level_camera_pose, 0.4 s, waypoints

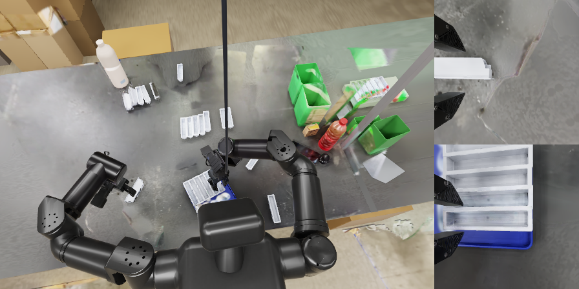R -10 1210 395, 6 99 -11, 88 0 48, 36. L -463 1192 364, 0 100 0, -92 0 39, 59. Camera 1268, -2 89 46, 100 2 0
R498802349506599489588500548036 L384798341500600500408500539059

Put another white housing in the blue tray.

R506791355506599491596497529037 L384798341500600500408500539060
